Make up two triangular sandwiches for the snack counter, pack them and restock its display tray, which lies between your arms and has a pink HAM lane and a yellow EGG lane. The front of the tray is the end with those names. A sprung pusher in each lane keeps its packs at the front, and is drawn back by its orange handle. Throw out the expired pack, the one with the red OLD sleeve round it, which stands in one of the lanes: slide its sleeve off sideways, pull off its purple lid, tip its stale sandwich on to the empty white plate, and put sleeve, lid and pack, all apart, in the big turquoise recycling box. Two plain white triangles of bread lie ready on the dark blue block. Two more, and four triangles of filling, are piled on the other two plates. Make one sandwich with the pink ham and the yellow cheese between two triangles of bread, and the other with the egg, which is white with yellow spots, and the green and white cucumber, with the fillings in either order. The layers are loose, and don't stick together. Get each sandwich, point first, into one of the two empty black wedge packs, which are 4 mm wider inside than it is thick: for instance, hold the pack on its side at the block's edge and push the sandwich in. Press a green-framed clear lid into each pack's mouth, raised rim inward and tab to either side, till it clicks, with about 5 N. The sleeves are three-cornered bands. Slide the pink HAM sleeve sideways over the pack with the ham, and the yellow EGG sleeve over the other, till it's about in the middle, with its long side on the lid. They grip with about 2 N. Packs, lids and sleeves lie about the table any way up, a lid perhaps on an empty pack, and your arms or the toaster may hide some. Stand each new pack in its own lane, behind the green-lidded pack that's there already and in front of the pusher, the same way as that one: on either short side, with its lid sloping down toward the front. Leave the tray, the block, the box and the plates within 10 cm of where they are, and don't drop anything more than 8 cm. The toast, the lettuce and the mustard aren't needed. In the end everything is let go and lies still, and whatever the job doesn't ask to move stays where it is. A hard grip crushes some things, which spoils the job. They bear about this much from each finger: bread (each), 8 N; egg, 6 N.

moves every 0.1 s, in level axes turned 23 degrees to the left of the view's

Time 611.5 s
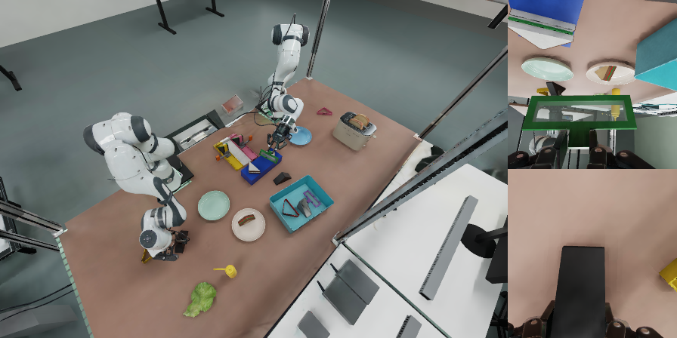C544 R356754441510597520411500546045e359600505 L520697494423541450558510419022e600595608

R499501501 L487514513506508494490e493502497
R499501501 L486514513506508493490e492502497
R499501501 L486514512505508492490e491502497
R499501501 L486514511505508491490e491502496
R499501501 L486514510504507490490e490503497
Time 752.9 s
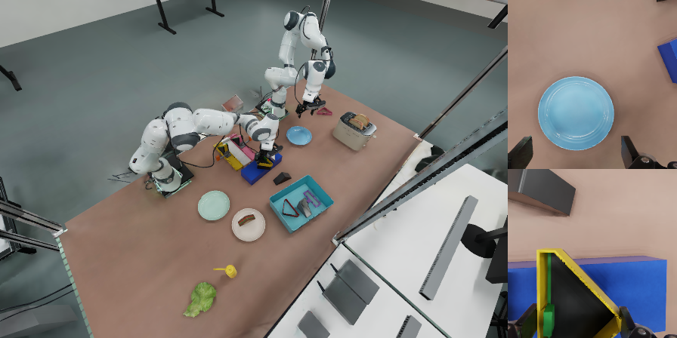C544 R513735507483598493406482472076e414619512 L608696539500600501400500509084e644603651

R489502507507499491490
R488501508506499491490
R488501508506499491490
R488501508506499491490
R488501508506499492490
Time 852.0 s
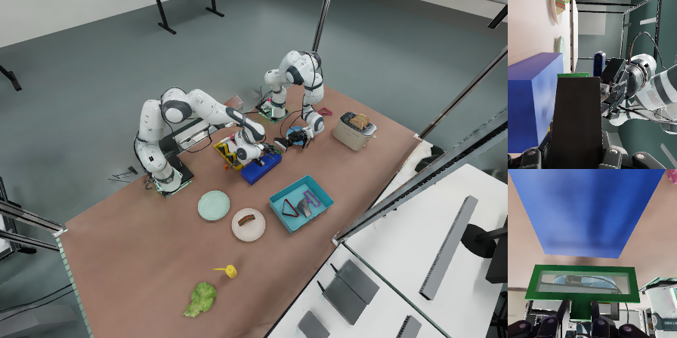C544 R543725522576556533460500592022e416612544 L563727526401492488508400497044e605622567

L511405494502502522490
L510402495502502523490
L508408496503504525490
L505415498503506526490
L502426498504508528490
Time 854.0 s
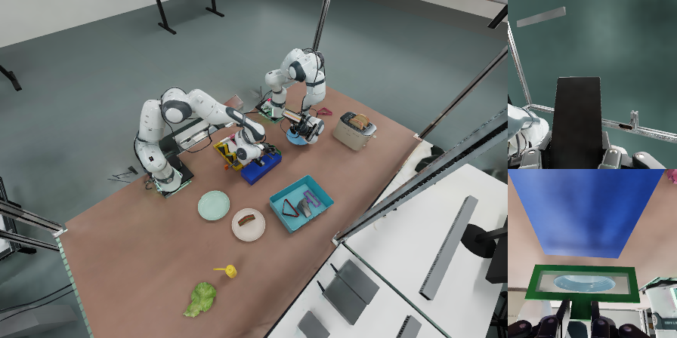C544 R543725522576556533460500592022e416612544 L566663517439421501571445544044e610621568

L494492506472454489490
L495492506473454489490
L496492506475457491490
L496492505478460492490
L496491504485471494490
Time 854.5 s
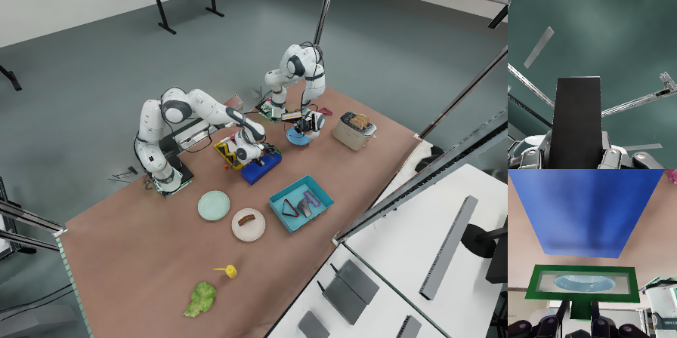C544 R543725522576556533460500592022e416612544 L566663518432427494537459584044e609615573

L496492504491482496490
L497492503495489498490
L497492502497492499490
L497493502498493499490
L497493502499494499490
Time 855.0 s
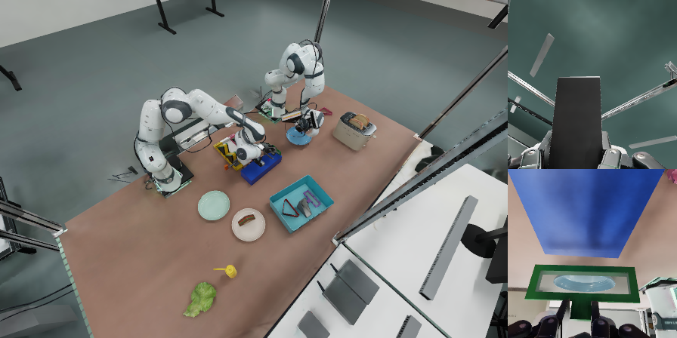C544 R543725522576556533460500592022e416612544 L565663518431428491525465590044e609613575

L497494503499495499490
L498494503499497499490
L499496502
hold
hold
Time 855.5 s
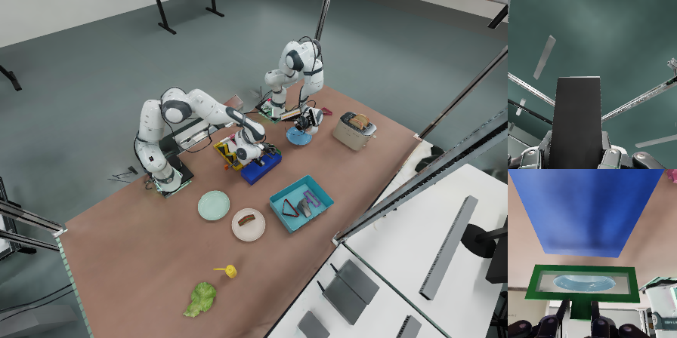C544 R543725522576555533460500592022e416612544 L564661519431429489521465591044e609611578

L501502499
L501503499
L501502499
L500502499
L500502499
L500502499
L500502499
L500502499
L501504499500499500490
L501505499499497499490
L501514500505501495490
L502523502511505492490
L503536506522512488490
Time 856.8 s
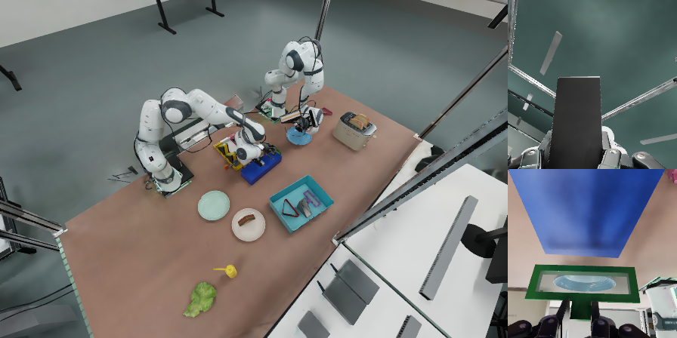C544 R543725522576556533460500592022e416612543 L564664518428432486519462591044e609611578

L505545510530518486490
L505551513535522484490
L505552514537523483490
L504553515537523483490
L503553515537523483490
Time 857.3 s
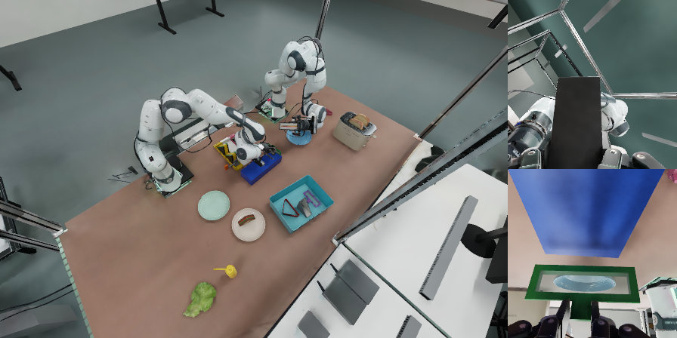C544 R543725522576556533460500592022e416612543 L566686521411458481525422557044e611610578

L500557514534520483490
L498562513532517484490
L495570512528513485490
L493577512526510485490
L492580512524509486490
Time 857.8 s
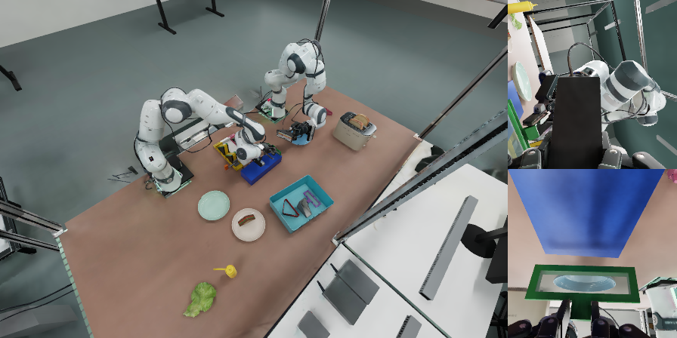C544 R543725522576556533460500592022e416612543 L565710525403484482512403522044e609613576

L493580512523508486490
L493567509519507489490
L492554505516506492490
L490535500510504496490
L488523496507503498490
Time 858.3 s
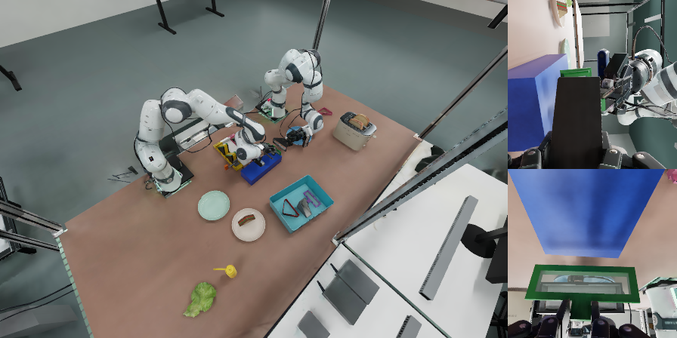C544 R543725522576556533460500592022e416612544 L562732528401500487500400502044e604621568

L488514493504501499490
L488510493503501500490
L489507493
L491506494
L494505495
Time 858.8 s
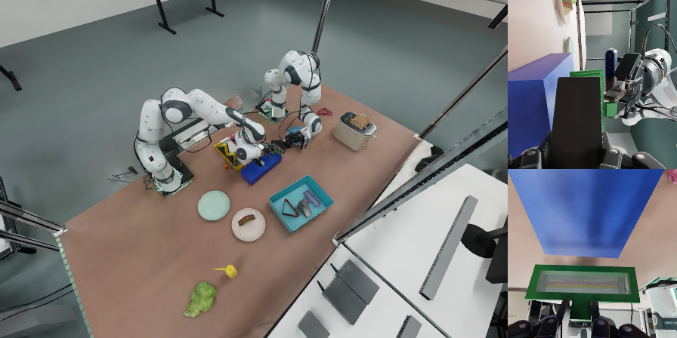C544 R543725522576556533460500592022e416612544 L558735527401501487499400502044e602623566

L496504496
L498503496
L498502496
L498502497
L499501498
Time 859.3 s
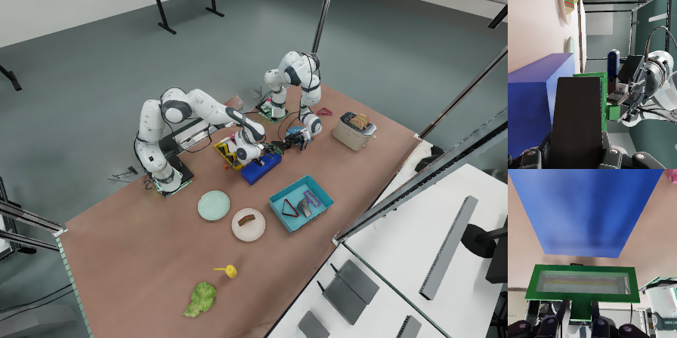C544 R543725522576556533460500592022e416612544 L557736526401501488499400500044e602624566

hold
hold
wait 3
R501500501
R502501501499501501490
R506503503
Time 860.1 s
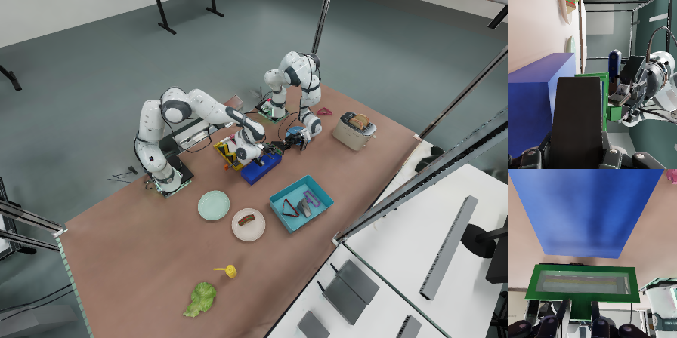C544 R542725522576556533461500592022e416612544 L557736526401501488499400499044e601624566

R509505505
R512505505
R514505504499501501490
R516505501
R517506500
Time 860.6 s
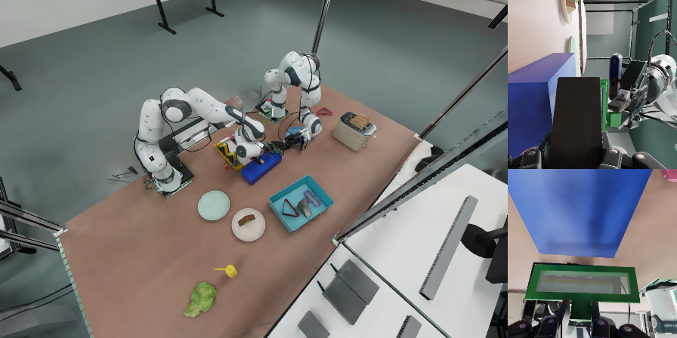C544 R543725524576557532461500592022e416612545 L557736526401501488499400499044e601624566

R517506500
R517508499
R517509499
R517510498
R515511498
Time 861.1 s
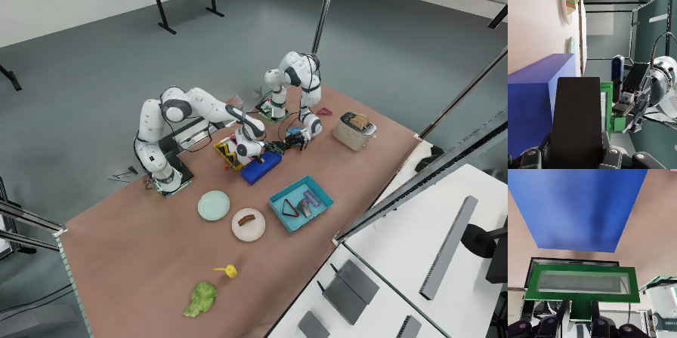C544 R545724525576557532461500592022e416612545 L558736526401501488499400499044e602624566

R514511498
R513511498
R513511498
R513510497
R512510497
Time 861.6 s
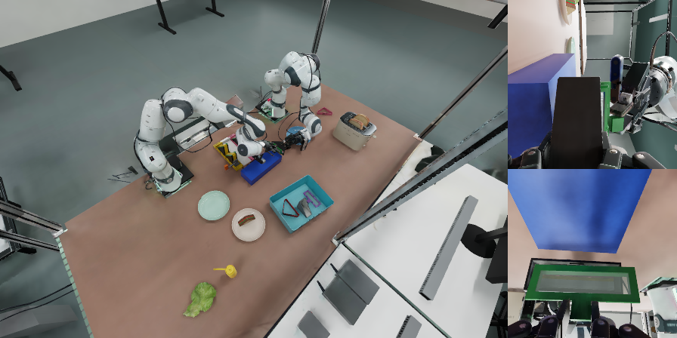C544 R546725525576557532461500592022e417613545 L558736526401501488499400499044e602624566

R509508498
R506505498
R502501498
R500497499
R499494500
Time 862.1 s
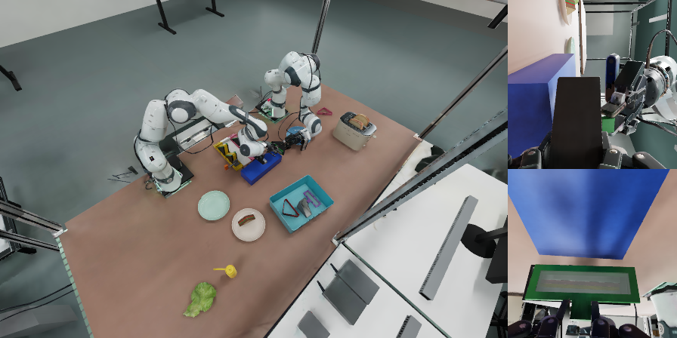C544 R549728525575558531461501592022e420616546 L558736526401500488500400499044e602624566

R498494500
R498495500
R498495500
R498495501
R498495501
R498496502
R498496502
R498496501
R498496501
R499496499
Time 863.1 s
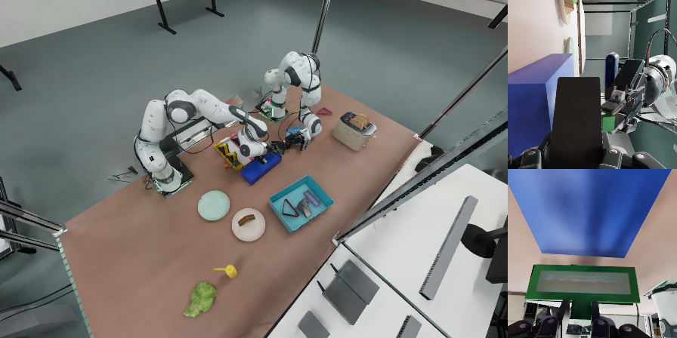C544 R549727524576558531462501592022e420616546 L558735526401500488500400500044e602624566

R499497498 L500502501
R500498497500500499490 L500502502
R501499495 L500503502
R502499495500501499490 L500503502
R502499495 L500503502
R503500497500503499490 L500503501
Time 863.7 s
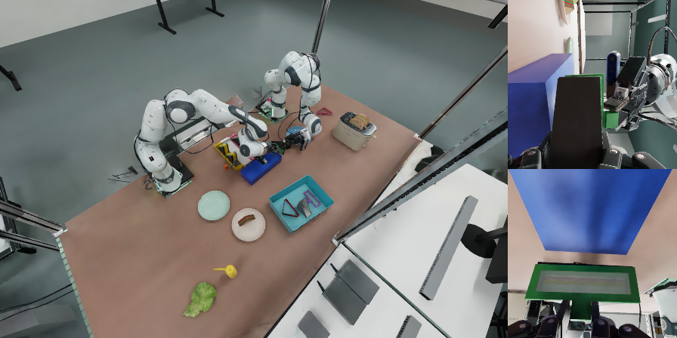C544 R549726523576557530462501593022e419615545 L558735526401500487500400499044e602624566

R503503498500504499490
R503504498500505499490
R503504499500505500490
R502504499499504500490
R502505498499503500490
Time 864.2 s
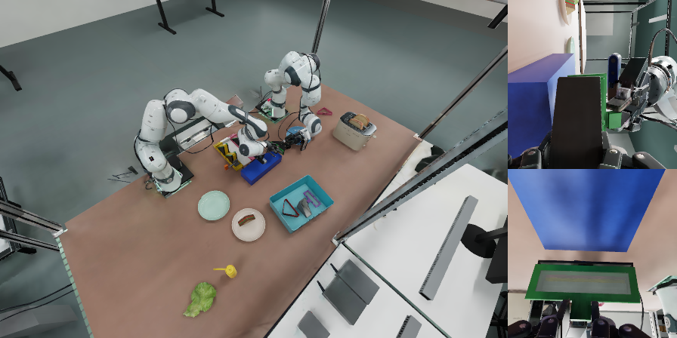C544 R549726523577557529465500594022e419615545 L558736526401500487500400499044e602624566

R502505498
R502505498
R502505498
R502505498
R502505498
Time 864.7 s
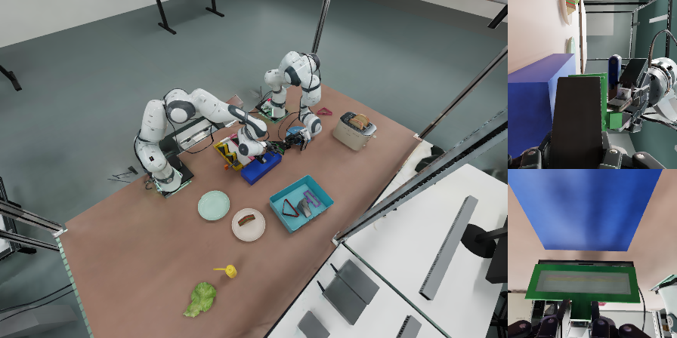C544 R549726523578556528467500594022e419615546 L558736526401501487499400499044e602624566

R502505498
R502504498
R502504498
R502504498
R502503498
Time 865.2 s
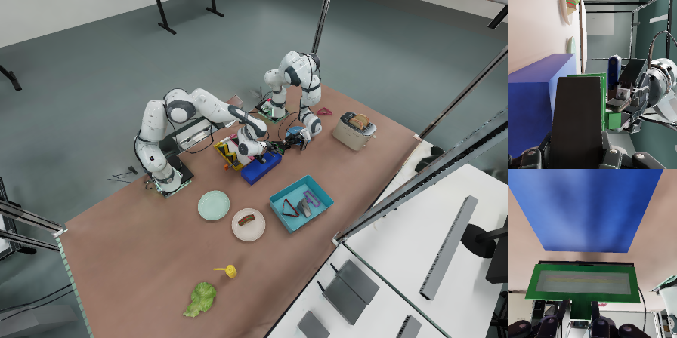C544 R549726523578556527467500594022e419615546 L558736526401501487499400499044e602624566

R502503498
R502501498
R502500498
R502499499
R502499499
R502499499
R501499499
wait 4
R501500499 L499500502
R501501499 L499500502
R500502500 L499500502
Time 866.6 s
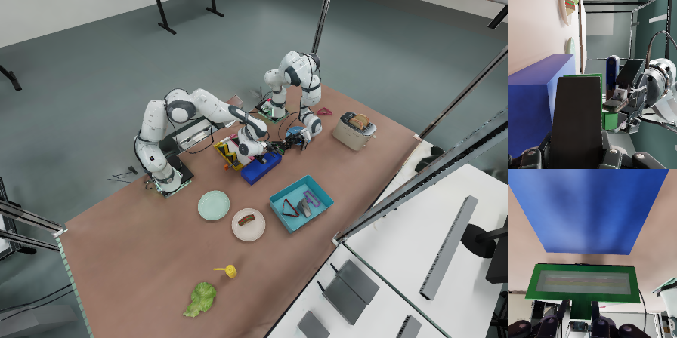C544 R550727523578557527467501594022e420616546 L558736525401501487499400500044e602624566

R500504500 L499500502
R500506500500500499490 L499500502
R500507500 L499500502
R500508499
R500508499
R500507499 L499498501
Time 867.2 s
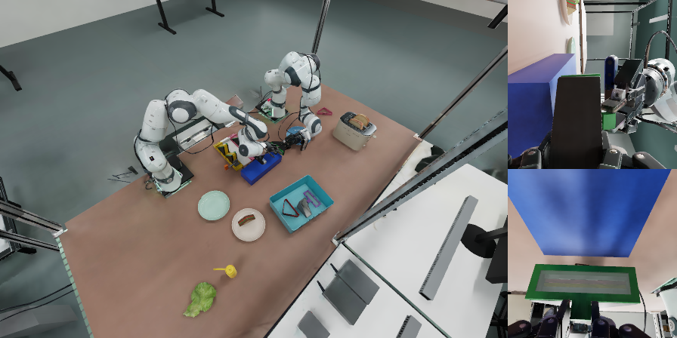C544 R550728523578556527467500594022e420617546 L558736526401500487500400499044e602624565

R500506499 L499498501
R499505499
R499504499
R499504499
R499504499
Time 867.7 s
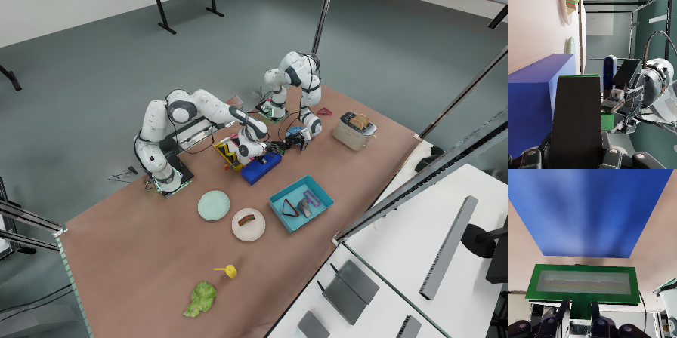C544 R550729523578556527467501594022e421617546 L558736526401500487500400499044e602624565

R499504499
R499504499
R499504499
R499504499
R499504499
R499504499
R499504499
R499504499
R499504499
R499504499
R499504499
R499504499
R499504499
R500504500499500502490
R501504501499500503490
R501503502498500505490
R502503503498500506490
R503503503497500507490
R503502504497500508490
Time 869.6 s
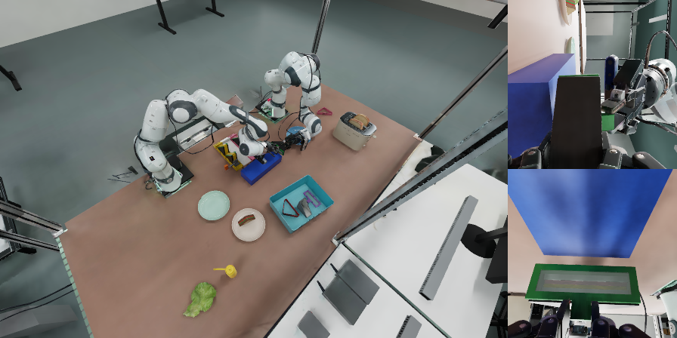C544 R550729524577558527467501594022e421617547 L558736526401500488500400499044e602624565

R503502504497500508490
R503502504497500508490
R504501504497500508490
R504501504497500508490
R503501504497500508490
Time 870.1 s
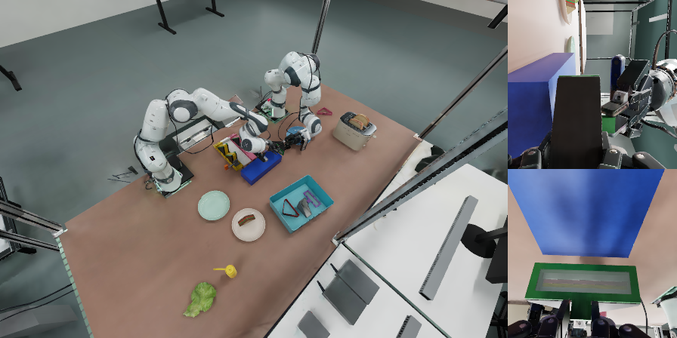C544 R551728524573564526466501594022e421618548 L557736526401500488500400499044e601624565

R503500505496499507490
R502500505496499506490
R502500505496499506490
R502500505497499504490
R502500504498500503490
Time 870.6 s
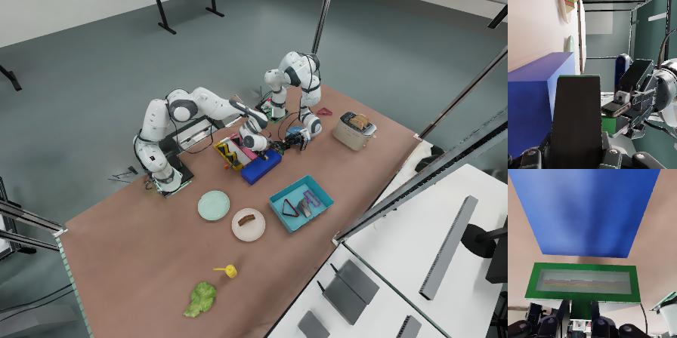C544 R552728525570567525465501594022e421618549 L557736526401500488500400500044e601624565

R502500503500501502490
R503500502501502501490 L501499498
R503500501 L501499498
R503500500502503500490 L501499498
R503500501 L501499498
R502500501501502501490 L501499498
R502500502
R502500502500501501490
R502500502
R502500502
R502500502
R502500502
R502500502
R502500502
R502500502
R501500502
R501500502
R501500502
R501500502
R501501503
R501501503
R501501503
R501501503
R501501502
R500501502
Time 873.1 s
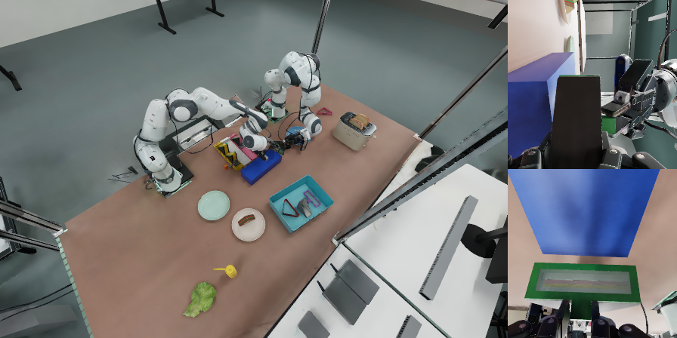C544 R552728525570567525466501594022e421618549 L557736526401500488500400500044e601624566

R500501502 L500500499501499500522
R499501502 L500500499501499500522
R499501502 L500500499501499500522
R498501502 L501500499501499500517
R495500501 L505505498
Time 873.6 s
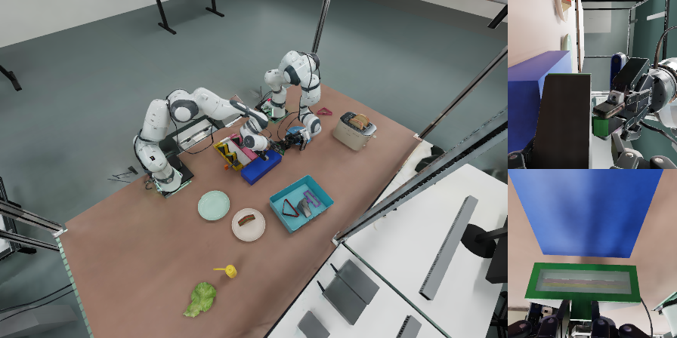C544 R553729524570567524466501594022e422619549 L556734526401499489501400500066e601623566

R491498500 L507507498
R487498498501500500490 L507506498
R483498497 L507506498
R478498495501500499490 L506506498
R474498494502500498490 L504506498
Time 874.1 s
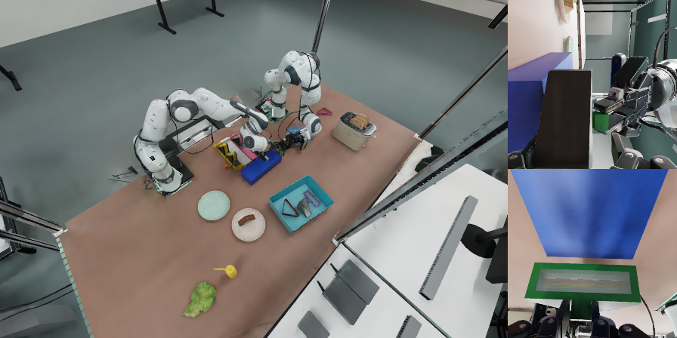C544 R552729523571567523468501595022e422619549 L557735526401500488500400499066e602623566

R469497494 L501505498
R464496495 L500504499
R461492496502498499490 L499504499
R459489499503498498490 L499503499
R458488501503497498490 L499503499
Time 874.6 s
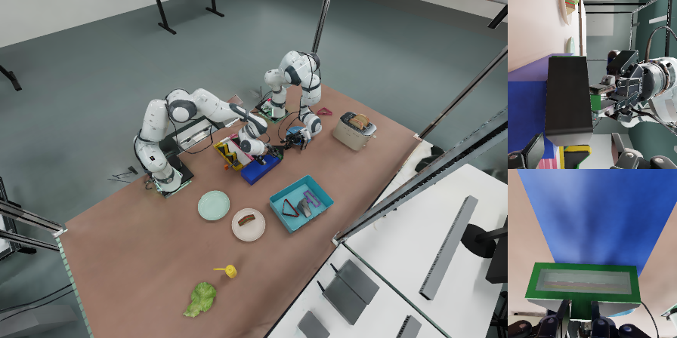C544 R546731518571567521470502595022e420617547 L558735526401501487500400499066e602623566

R457488502503497498490 L498502499
R458488503503496498490 L498493498
R460489504503496498490 L498485498
R465490507503497498490 L498464498
R470492509503497498490 L499445498
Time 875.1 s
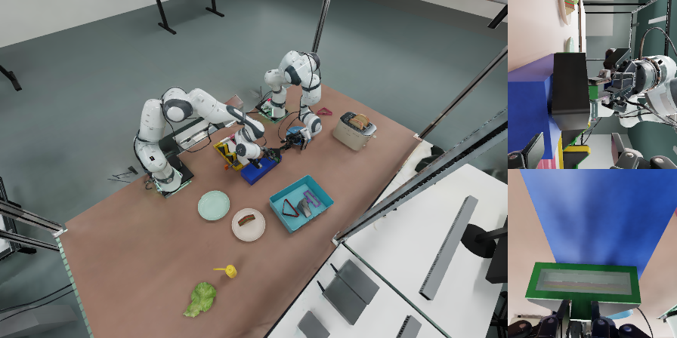C544 R538732514571567521470503595022e417613546 L558733525401500487500400499066e603621568

R476494511503497498490 L509436504501499497518
R479496511503497498490 L518434515503498494518
R481497511503497498490 L539454531507495487518
R481498511503496498490 L556472541510492483505
R482498511503496499490 L569489549513490480500
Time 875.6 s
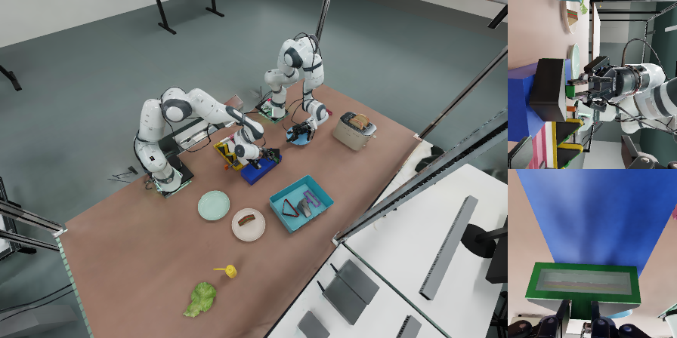C544 R537732514571567521470502595022e416612546 L568720527402510484491401493084e607607583

R482499511503497499490 L575498552514488479500
R482499511502497499490 L577503551514488478500
R482499511502497499490 L578503549514487478500
R482499511502497499490 L578503547513487479500
R482499511502497499490 L578502544512487479500
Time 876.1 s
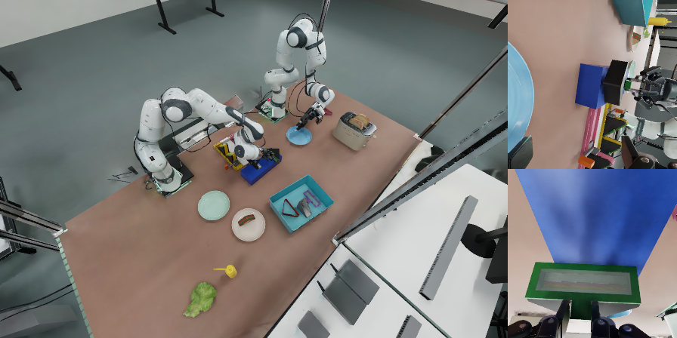C544 R537732515572566522469502595022e416612545 L603728547415547476462414466084e620595613

R482499511502497500522 L578502542511487479500
R484499508502498500522 L578504540511487478500
R486498505502499500522 L579505539511487477500
R491497503501500500515 L580507539511487477500e493504566
R490490498 L581509538511487476500
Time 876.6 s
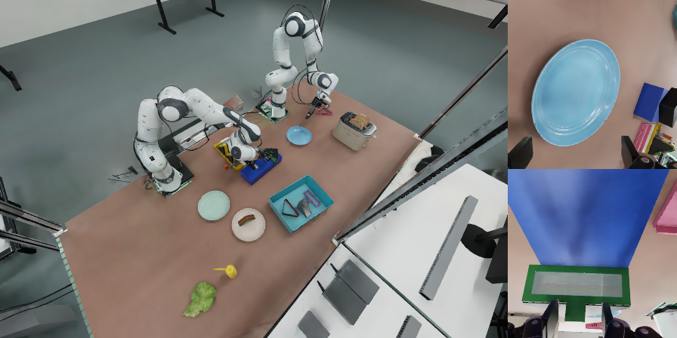C544 R531732517571566525466501594044e413610545 L632732562433570476449433446084e624594636

R487484494 L581510537511488476500
R480477490 L582511537512488476500
R473471487 L583511538513488475500
R474473486 L585511537513489475500
R477477487 L588511538514489475500
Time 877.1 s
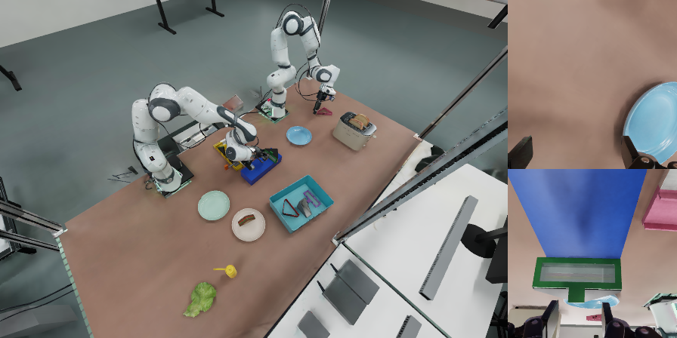C544 R524724516573563525467500594044e405604542 L666739579464591481444462426084e621594641

R485486490 L590513540515489475500
R492494492498499503500 L593516542518490475500
R497501493497500503500 L586517539518491477500
R501503492497500504500 L578516535517492480500
R502504492497500503500 L559512525513495485500
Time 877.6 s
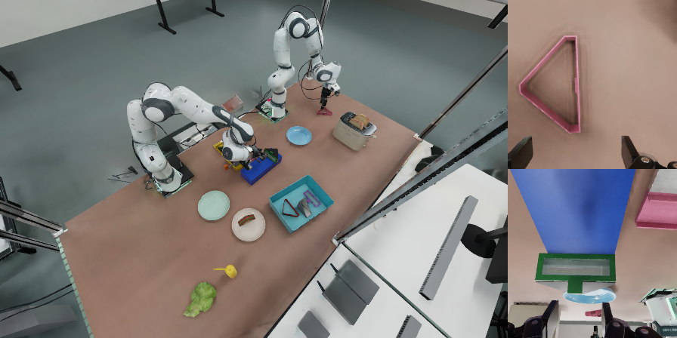C544 R521721516573563526467499594044e400601541 L694744593492599493450490414084e624594632

R503503492497500503500 L543508517510498489500
R503502492498501503500 L527504509507500493500
R504502493 L518500504504501496500
R506501495 L513497501502501497500
R506501497 L511496500501502497500
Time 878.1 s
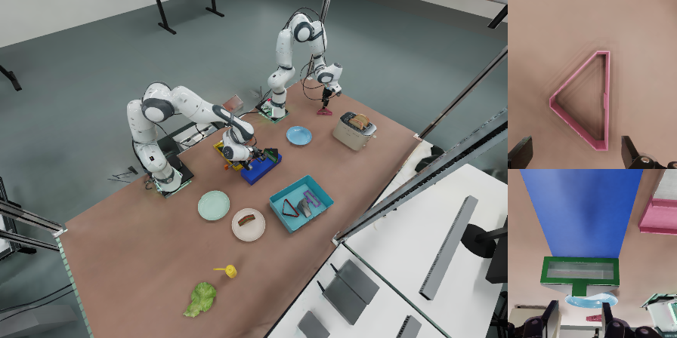C544 R521721514572565525467500594044e400601541 L701746597497600500452498412084e628595625

R505502499 L510496499501502497500
R503504499 L510496499501502497500
R502505500 L508496499
R501505500 L506498499
R501503500 L503499500
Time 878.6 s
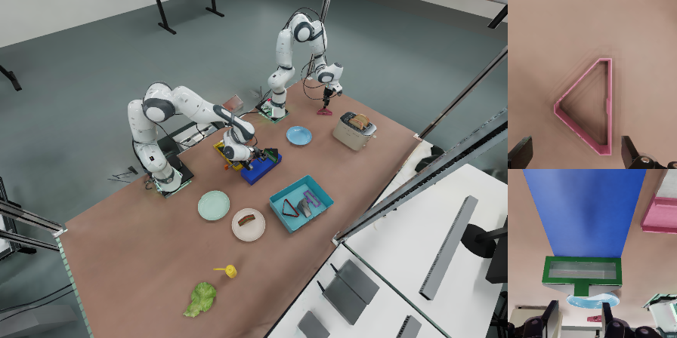C544 R521721513572565525467500594044e401601541 L703745596499600500450500413084e628595625

hold
hold
hold
hold
hold
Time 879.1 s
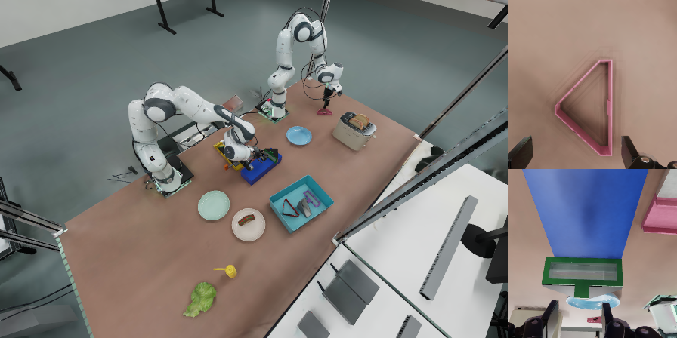C544 R522722513571566524467501594044e401602541 L703745596500600501450500413084e628595625

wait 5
R499489501
R499479501500499500500
R502468503497494501540
R504459505494488502540
R509467509488479504539
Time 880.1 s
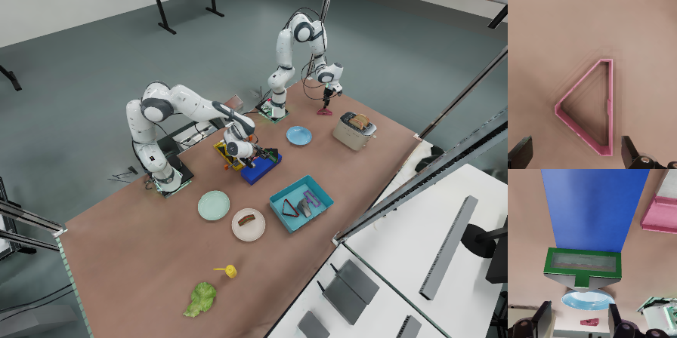C544 R523715513567570527459504591063e399601541 L703745596500600501450501413084e628595624

R512480511484471506527
R515496514481464508514
R518509515480460510500
R521518512478459512500
R524524509477459512500
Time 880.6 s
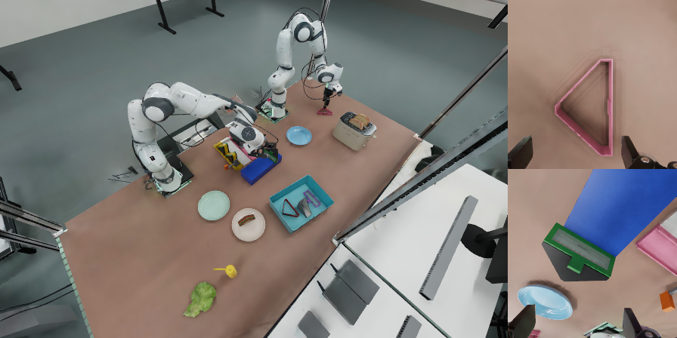C544 R527711518544584532422518560083e402602542 L703745596500600501450501413084e628595624

R527526509476458513500
R527526509476457513500
R527524508476456513500
R526523507476455513500
R525522506476456513500
